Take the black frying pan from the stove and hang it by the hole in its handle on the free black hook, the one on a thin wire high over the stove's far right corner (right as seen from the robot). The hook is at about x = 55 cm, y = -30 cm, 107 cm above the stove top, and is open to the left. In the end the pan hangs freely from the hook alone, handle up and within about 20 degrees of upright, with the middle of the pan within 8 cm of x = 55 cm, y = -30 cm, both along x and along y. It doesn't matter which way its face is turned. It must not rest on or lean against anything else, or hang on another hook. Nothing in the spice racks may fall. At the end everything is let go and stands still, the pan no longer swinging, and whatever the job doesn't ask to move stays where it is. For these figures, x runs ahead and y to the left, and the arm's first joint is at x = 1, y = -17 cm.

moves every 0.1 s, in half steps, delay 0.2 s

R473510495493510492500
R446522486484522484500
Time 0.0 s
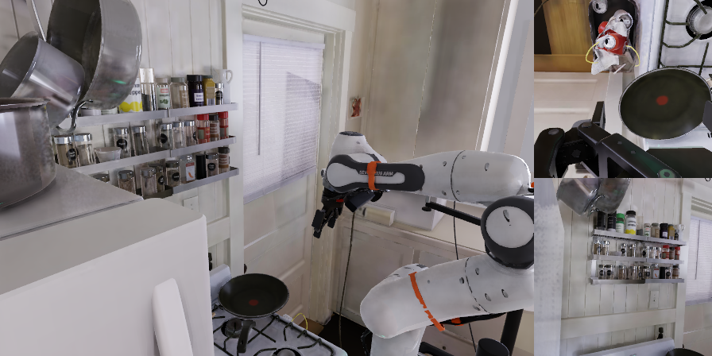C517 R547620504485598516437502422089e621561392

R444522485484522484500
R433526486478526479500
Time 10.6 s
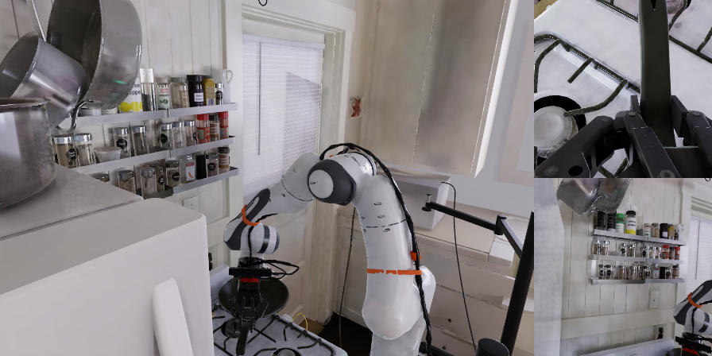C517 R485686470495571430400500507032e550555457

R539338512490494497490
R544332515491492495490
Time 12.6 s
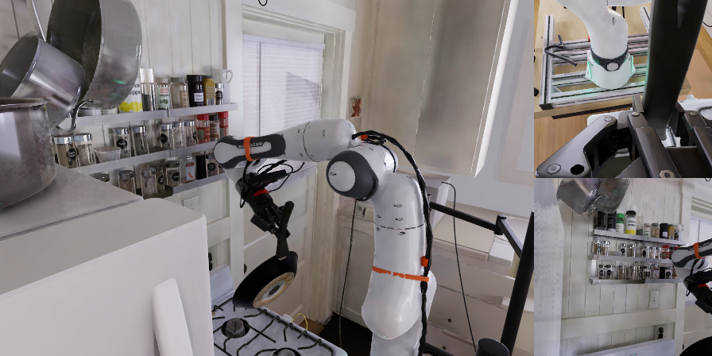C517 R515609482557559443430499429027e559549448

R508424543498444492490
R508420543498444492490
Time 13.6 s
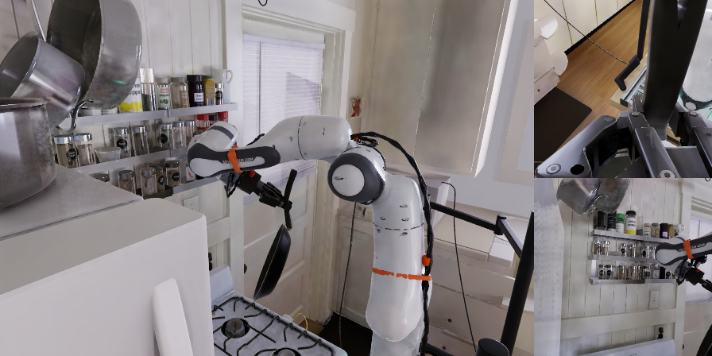C517 R519590494586551493492499400027e555549442

R491404550505450475490
R491404550507450474490
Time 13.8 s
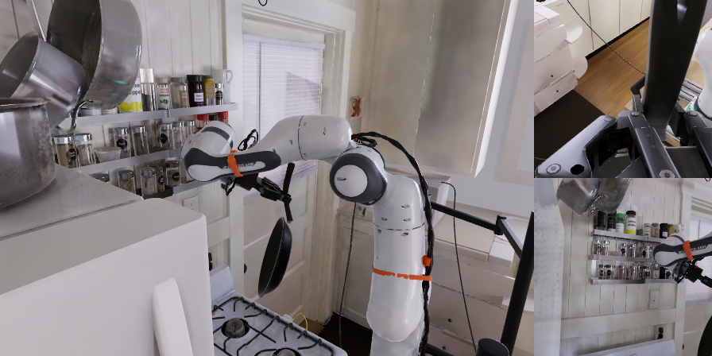C517 R518583498589546507508499400027e555548441

R487400548510450474490
R486398547511450472490
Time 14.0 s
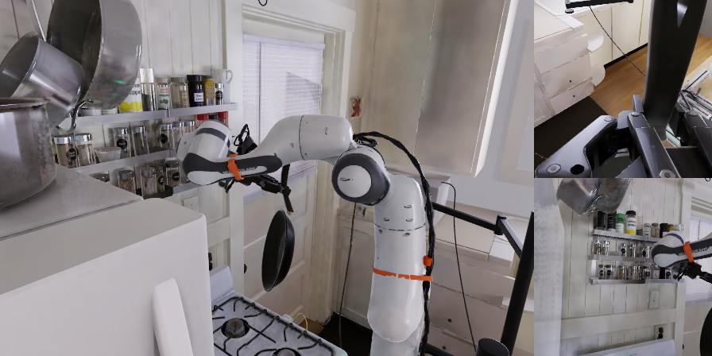C517 R518577501590540518520499402027e555548439

R482388545515452469490
R481380542518454467490
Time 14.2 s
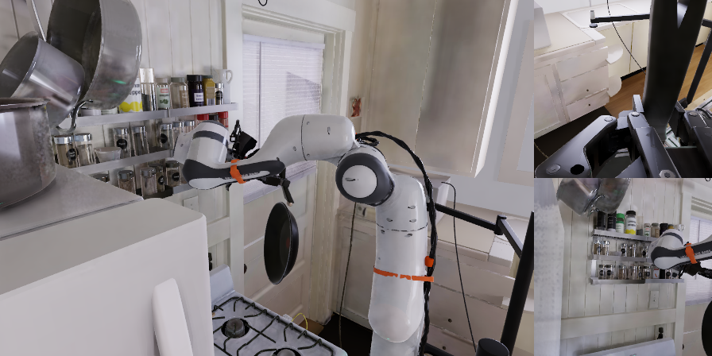C517 R517573504590536527529499404027e556547437

R479374539522456464490
R477372538525460463490
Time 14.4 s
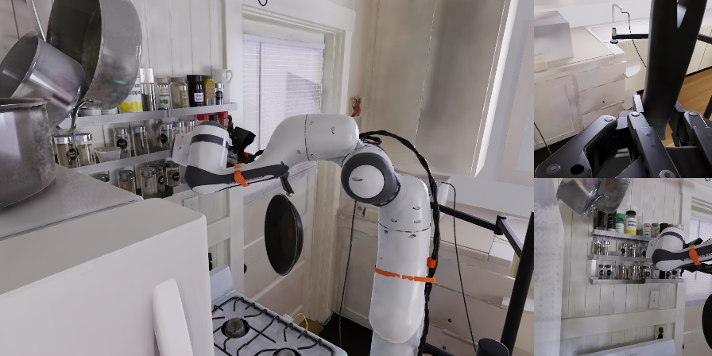C517 R515566506588528538540499408027e558546435

R476370535528462461490
R475368534530464457490
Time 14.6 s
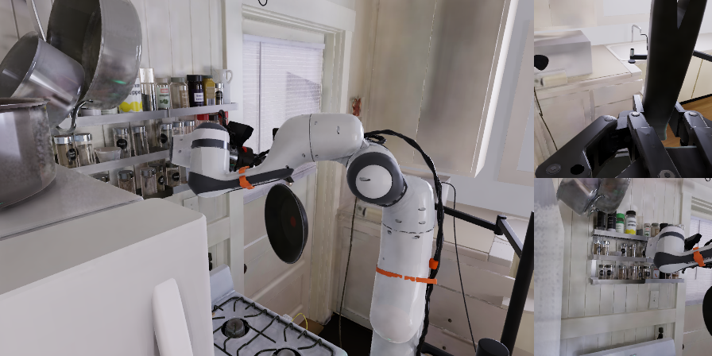C517 R514558509586519548549499413027e560545433

R474364531533468456490
R472362526535470457490
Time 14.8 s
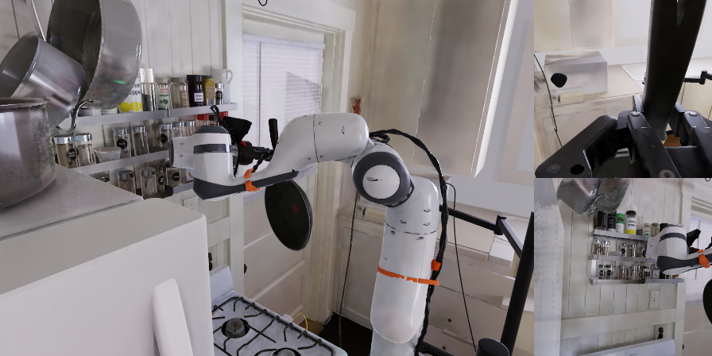C517 R513550511582509556556500417027e563545431

R472360521537472457490
R474358518539474458490
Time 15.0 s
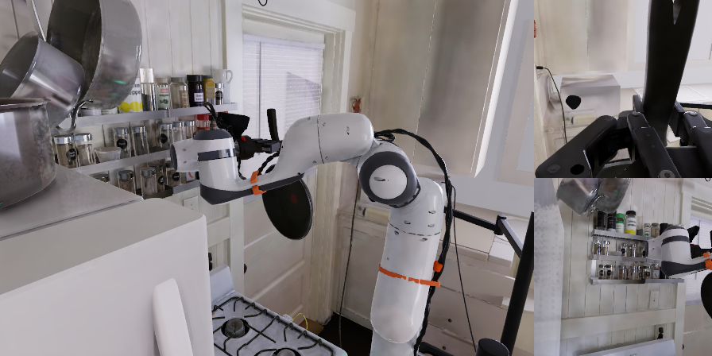C517 R511540514577493563563500423027e566544429

R478356515542478457490
R482354513544482458490
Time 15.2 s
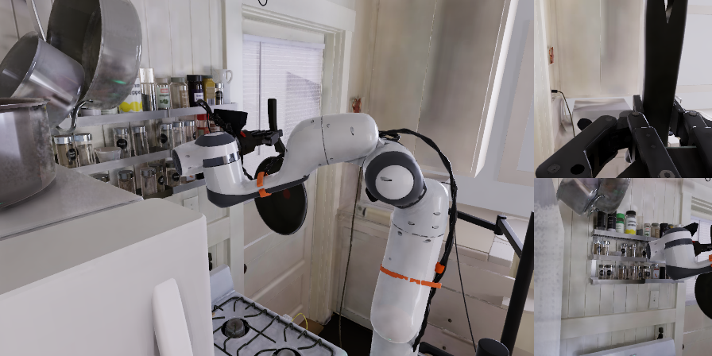C517 R509532515572481567568500427027e569543428

R484354509545484456490
R484356505545486456490
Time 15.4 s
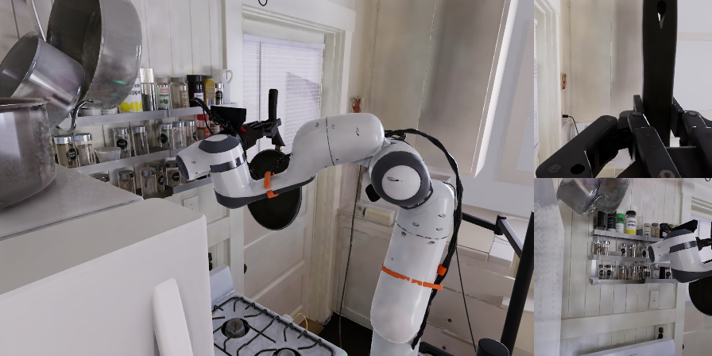C517 R508523516566467567571501430026e572543426

R482358499546488457490
R481356497546490457490
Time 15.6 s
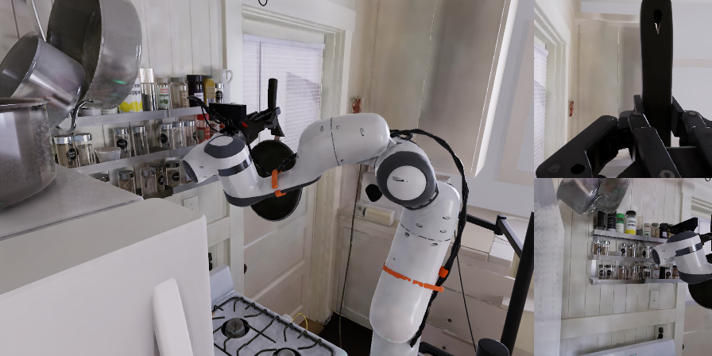C517 R508516516562458566573501432026e574543425

R477352492546492457490
R476346489546494457490
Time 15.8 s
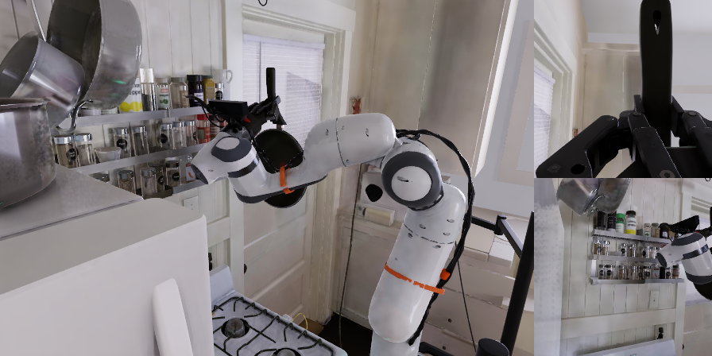C517 R507508517556445562575501434026e577542424

R474342486545496459490
R473340483543498462490
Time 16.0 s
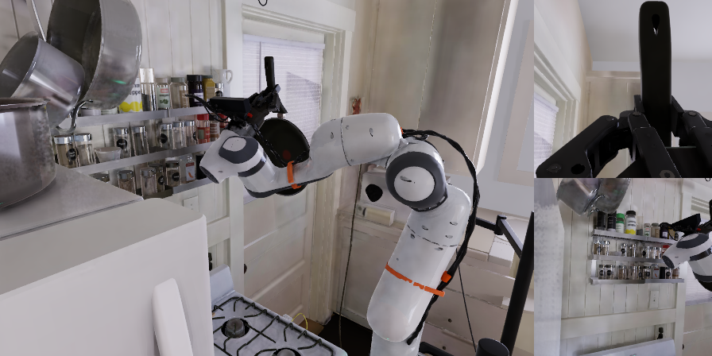C517 R507499517549434557576501435026e579542423

R473358483538498468490
R475372484532500474490
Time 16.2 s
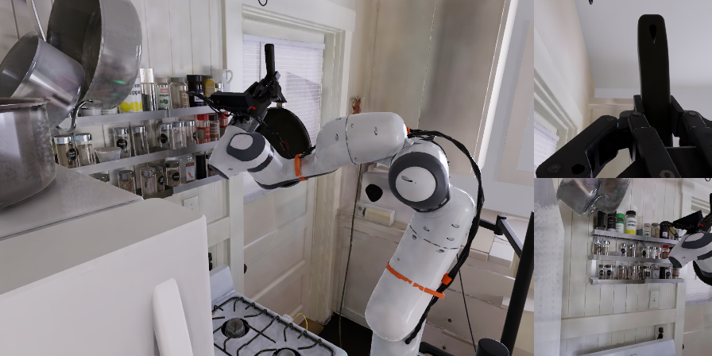C517 R506489517542424550577500436026e581542422

R474404488521500482490
R474430493514500487490
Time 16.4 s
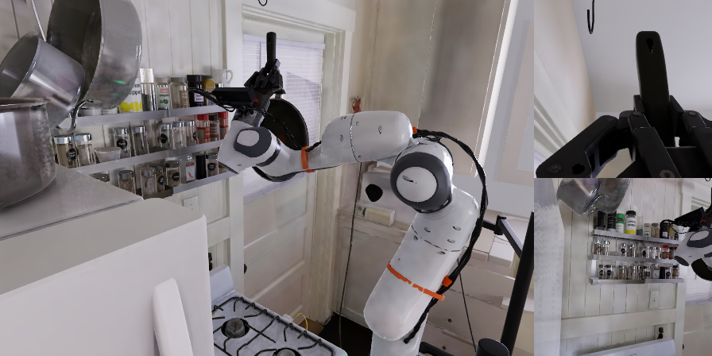C517 R506481516536417543577500437026e582542421

R475448495509500491490
R475458495508500493490
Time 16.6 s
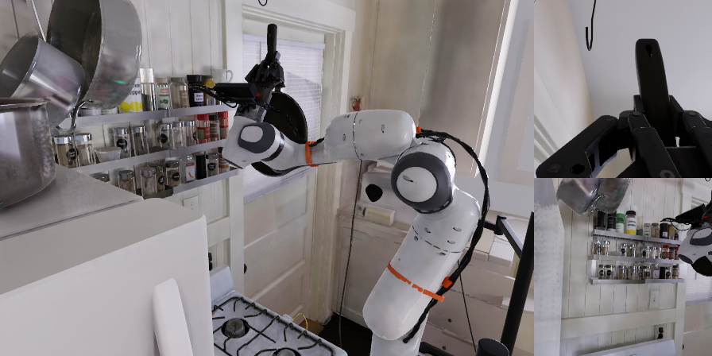C517 R506476515532414540577500437026e583542421

R477458496507500495490
R477458496507500495490
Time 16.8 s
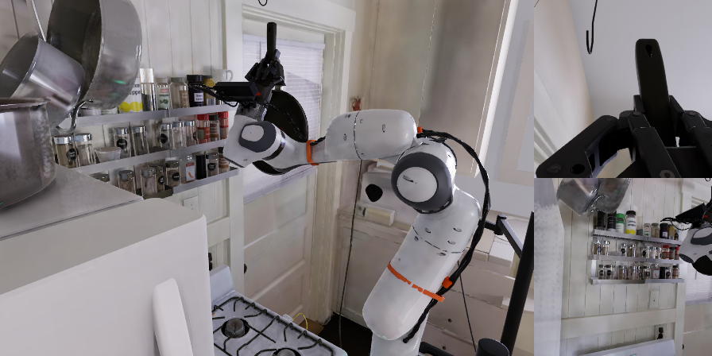C517 R506476515532414539577500437026e583542420

R477458496507500495490
R477458496507500495490
R477458496507500495490
R483462498506502497490
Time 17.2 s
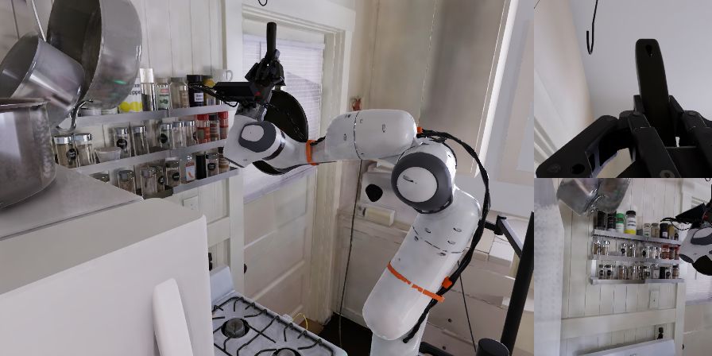C517 R505476515531414539578499437026e583542420

R487470500505502498490
R490482501
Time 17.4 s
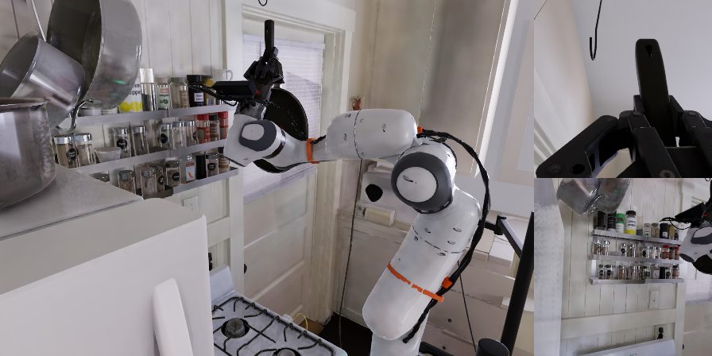C517 R504474515530413538578498437026e583542420

R492488502
R493492501
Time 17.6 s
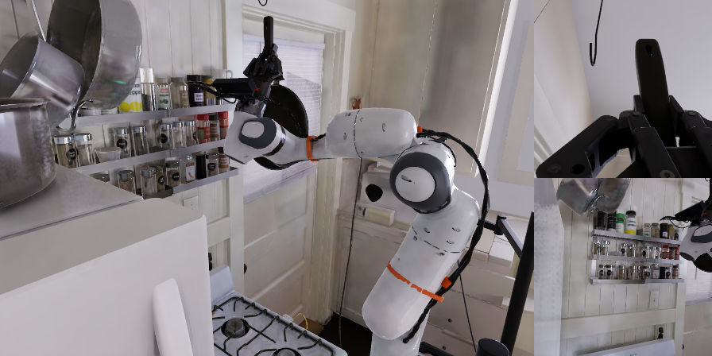C517 R504472514529412537577498436026e583542421

R493490501
R494490499
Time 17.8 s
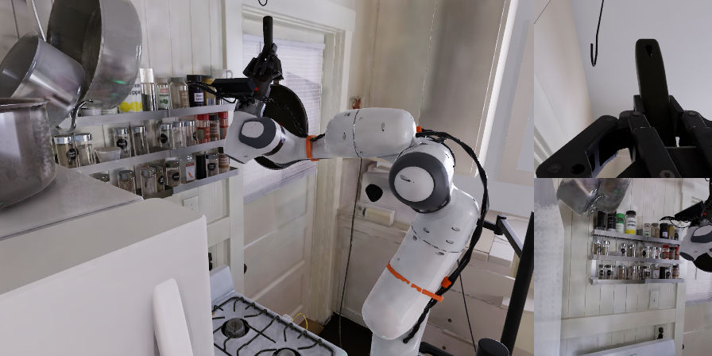C517 R504472515529412537577498436026e582542421

R496490500
R496490500
R496490500
R496490500
R496490500
R496492500
R496494500
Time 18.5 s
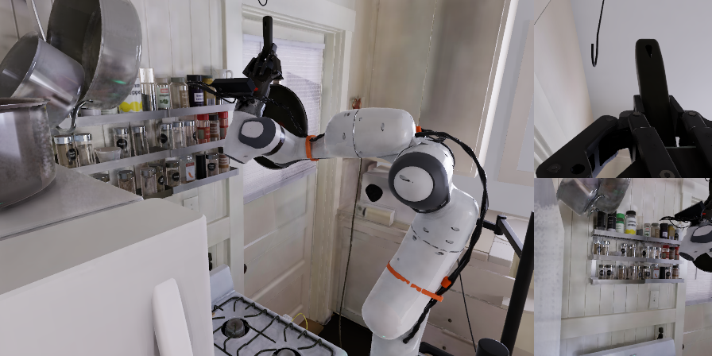C517 R503472515529412537577499436026e582542421

hold
hold
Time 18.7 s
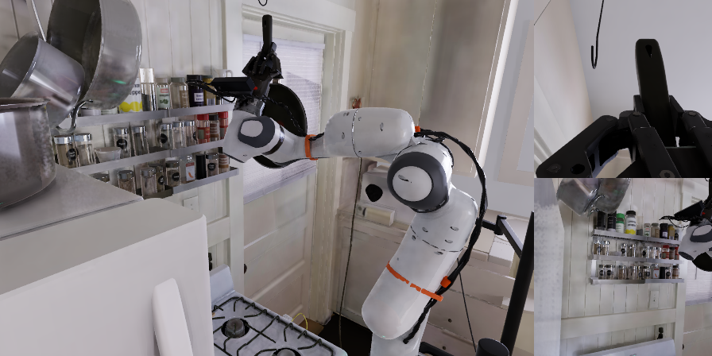C517 R503471515529412537577499436026e582542421

hold
hold
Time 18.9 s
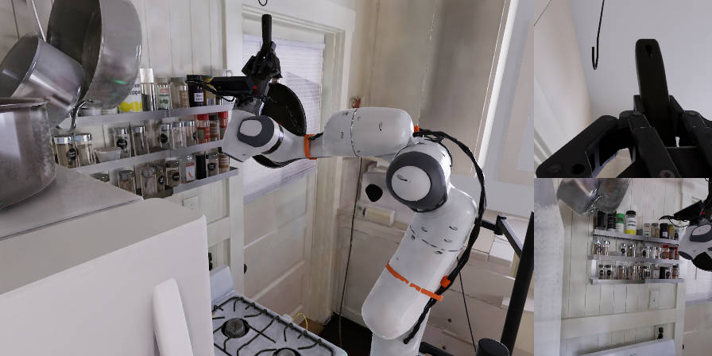C517 R503471515529412537577499437026e581542422

hold
R485476515494500506490
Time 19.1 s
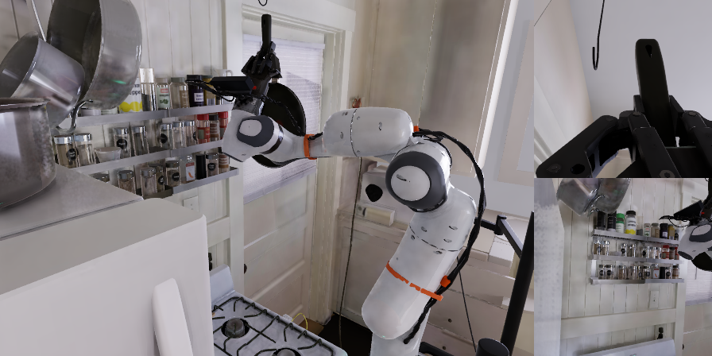C517 R503471515529412537577499437026e581542422

R467452532487500511490
R453436545481498514490
R445430554477498517490
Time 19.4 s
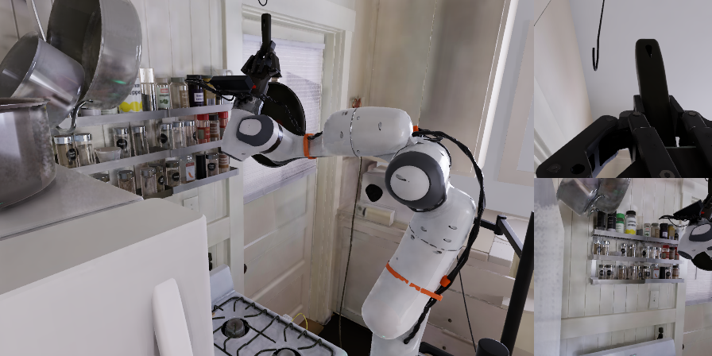C517 R501468515530412537577499436026e579542423

R444438556477498517490
R447444555478498515490
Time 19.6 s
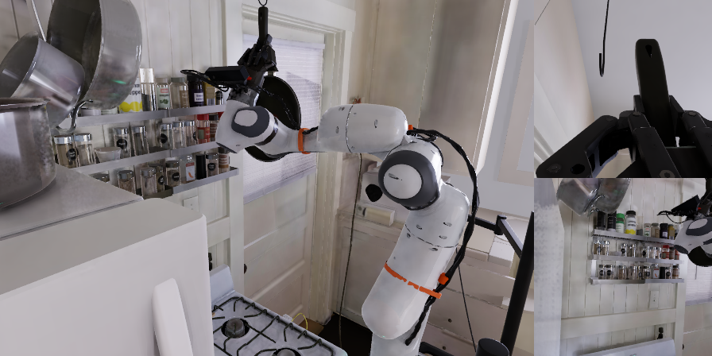C517 R499464517532414540577499436026e577542425

R452456551479498514490
R456462547482498513490
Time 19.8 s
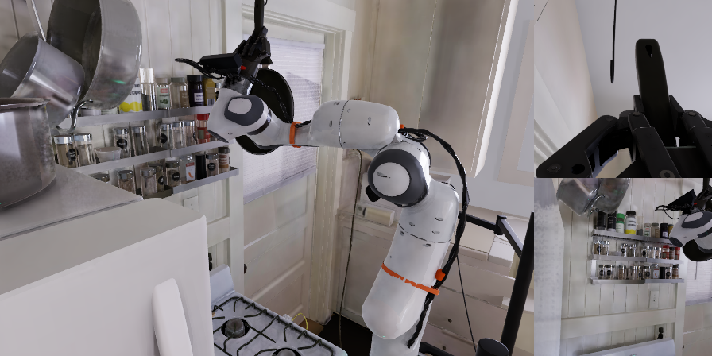C517 R495458521535418544577499436026e571543430

R470474538485498510490
R483484532489498508490
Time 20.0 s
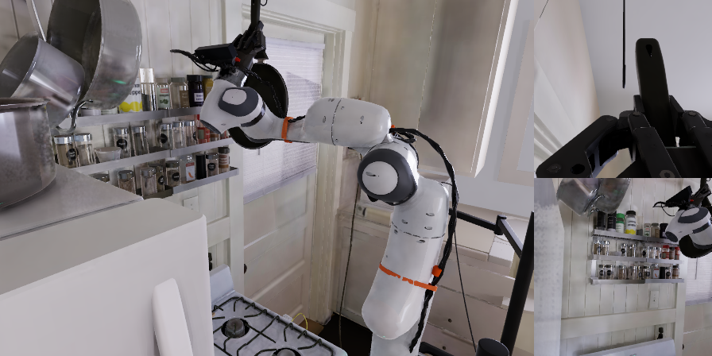C517 R493455523537419546577498436026e568544433

R490492526491498504490
R495496522492496502490
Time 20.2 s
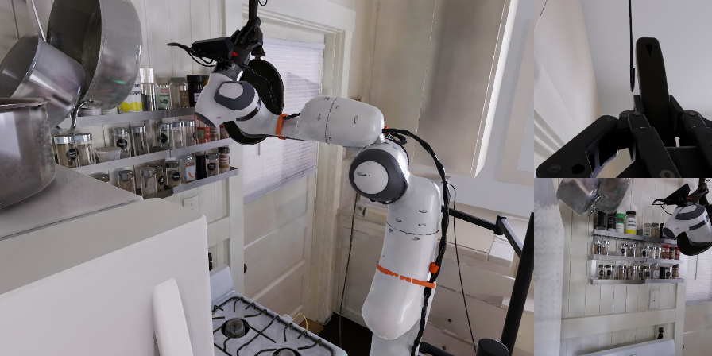C517 R492453526539421548577499436026e564545437

R497498519492496502490
R499500518493496501490
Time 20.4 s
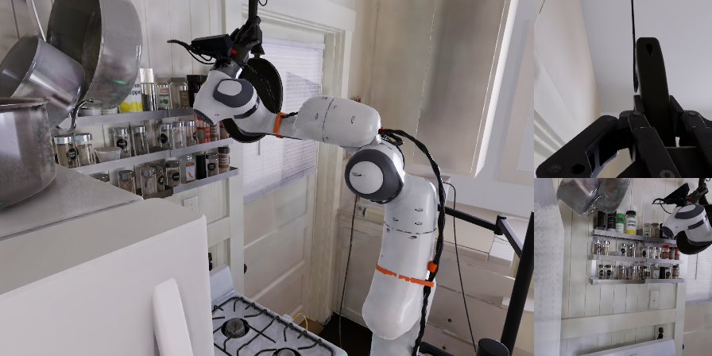C517 R492452527540422548577499436026e563545438

R499500518493496501490
R499502518493496501490
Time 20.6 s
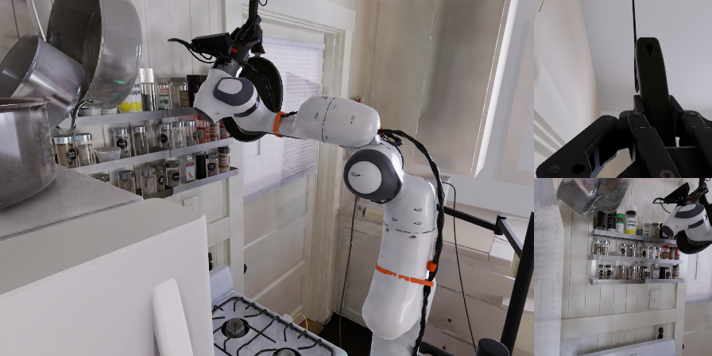C517 R492451528540422548577499436026e563545438

R498504517493496501490
R496504516493496501490
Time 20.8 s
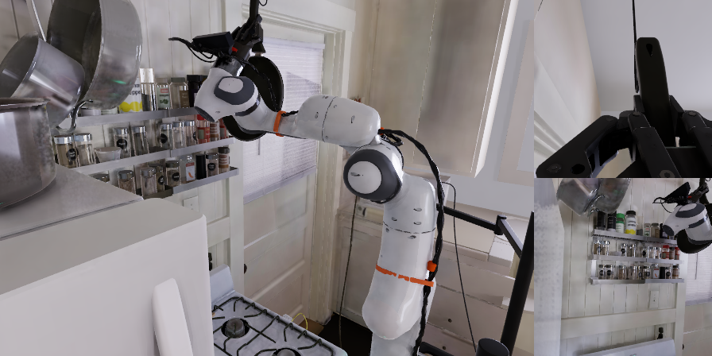C517 R493451528540422549577499436026e563545438

R494506515494496499490
R493506512494496499490
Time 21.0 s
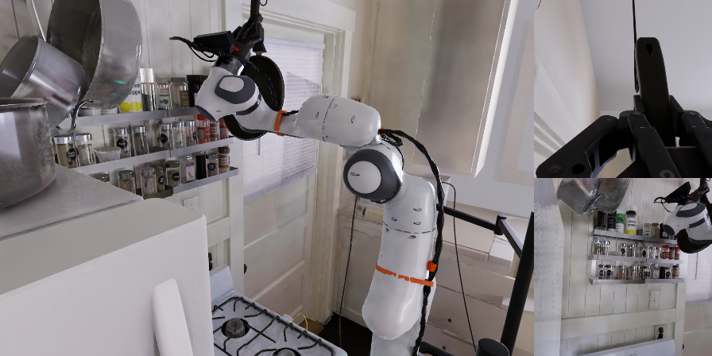C517 R493450529540422549577499436026e563545438

R492508511494496499490
R492508510495496502490
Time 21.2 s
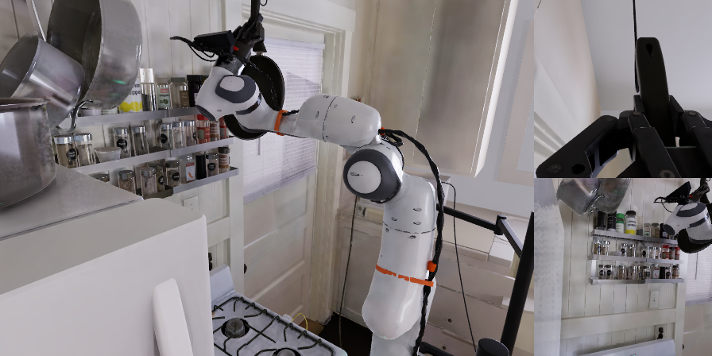C517 R494450529540422549577499436026e563545438

R492508510495496502490
R492508510495496502490
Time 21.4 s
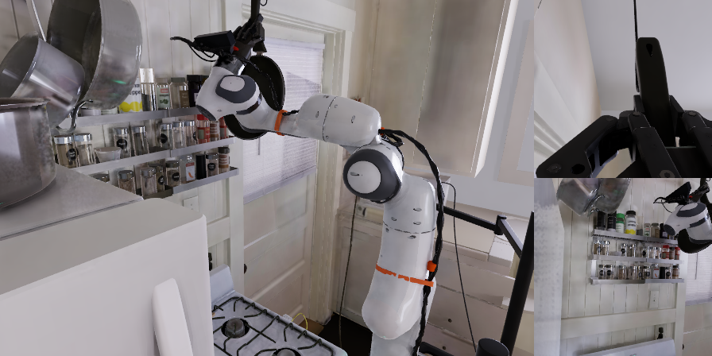C517 R494450529540422549577499436026e563545438

R492508510495496502490
R491508509495496502490
R492508507495496502490
R492506507
R493506505
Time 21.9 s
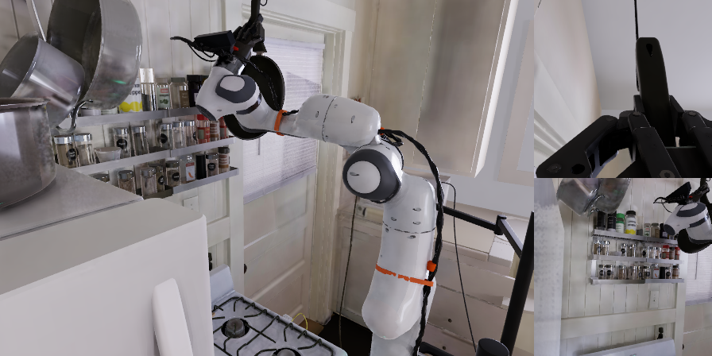C517 R494450530540423549577499436026e563545438

R493506505
R492506502
R492506502
R492506502
R492506502
R492506502
R492504502
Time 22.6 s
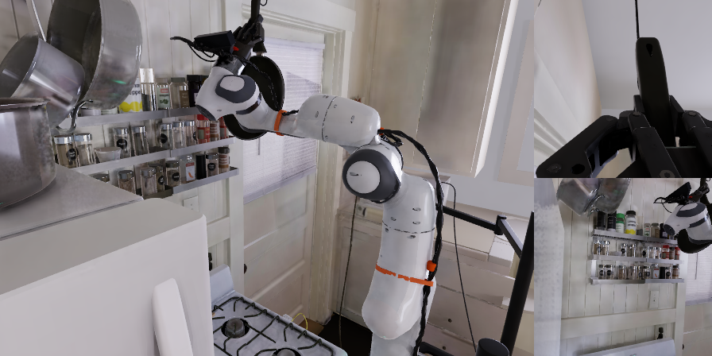C517 R493451530540423550577499436026e563545439

R495502502
hold
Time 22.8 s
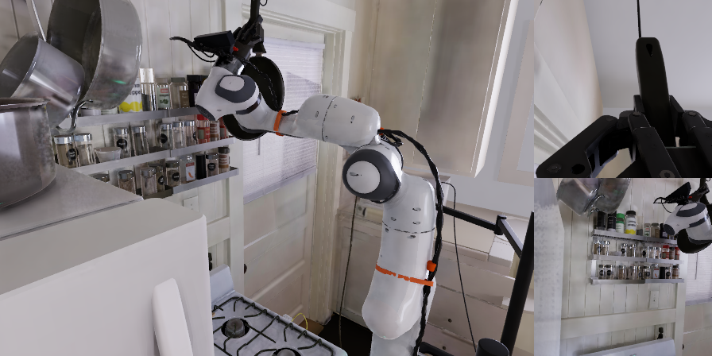C517 R493451530540423551577498437026e563545439

hold
hold
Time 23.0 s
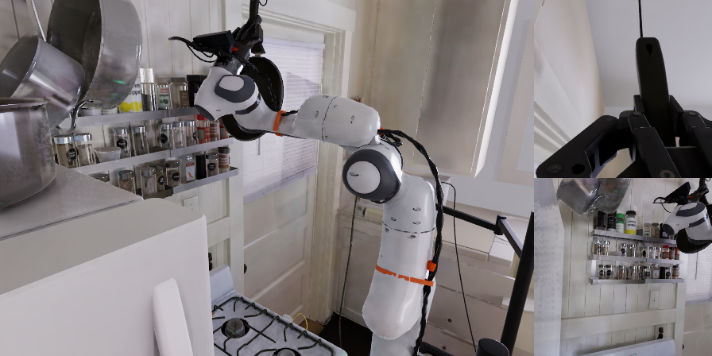C517 R492451530539424551578498437026e563545438

hold
hold
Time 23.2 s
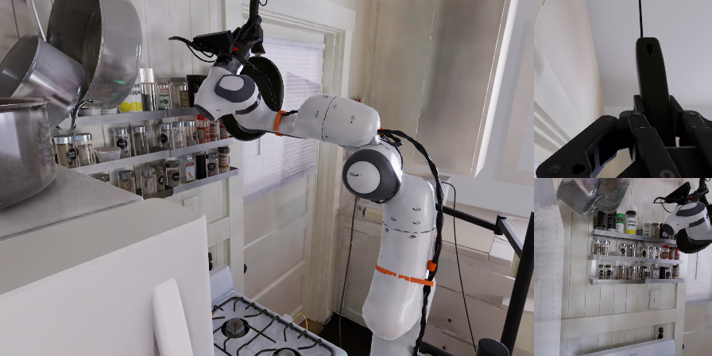C517 R493451531539424551578498437026e562545439

R500500500
R501500503
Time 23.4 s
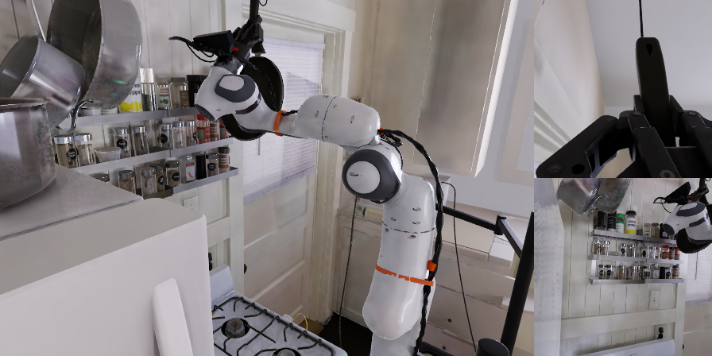C517 R493451531539424551578498437026e562545439

R504500505
R505500507
R504502505
R503500504
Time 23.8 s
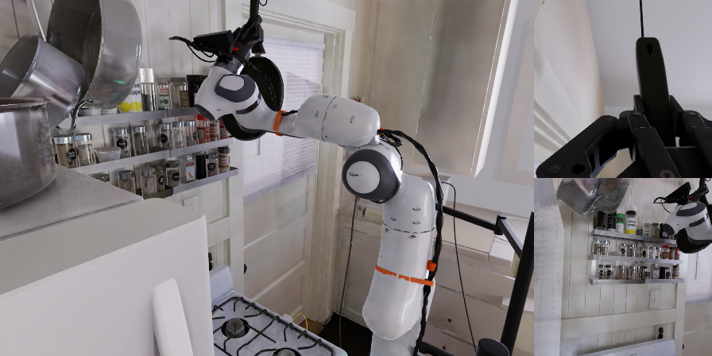C517 R493451531539424551578498437026e562545439

hold
hold
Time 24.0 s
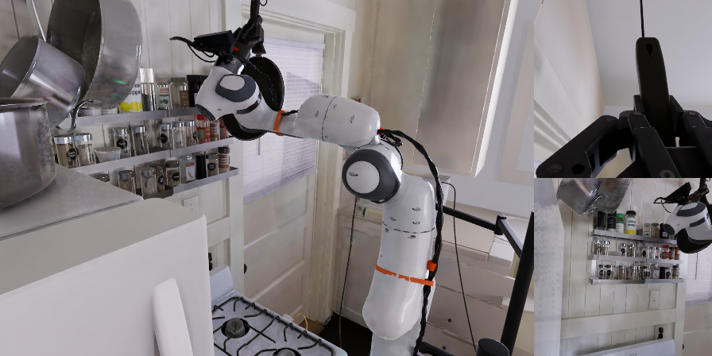C517 R493451531540424551578498437026e562545439

hold
R504504505
R509506509
R507506508
R508506507
